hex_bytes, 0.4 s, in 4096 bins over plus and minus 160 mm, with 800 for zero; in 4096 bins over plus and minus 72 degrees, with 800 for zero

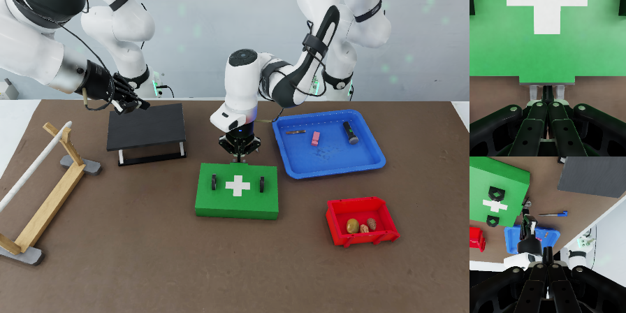R -221 548 567, 61 75 25, -36 -2 93, 0. L 20 793 584, -1 99 -15, -100 -1 5, 0. Camera 847, 1 80 60, 100 -1 0

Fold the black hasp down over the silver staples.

800800800800800800FFF7FB7FA7FF800800800FFE
